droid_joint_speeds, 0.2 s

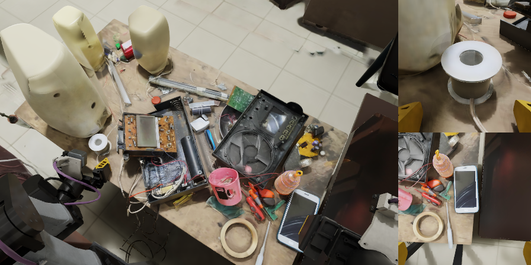R joints -13 78 97 -83 -7 -11, 277 -201 299, 45 2 -89, 1 -100 -2, 93. L joints 71 109 17 59 52 27, 224 405 26, 92 23 -33, 24 -97 0, 75. Camera 150 0 757, 37 20 -90, 48 -88 0

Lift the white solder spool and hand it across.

[0.00, 0.00, 0.00, 0.00, 0.00, 0.00, 0.00, 0.01, 0.02, 0.00, 0.00, 0.02, 0.04, 0.20]
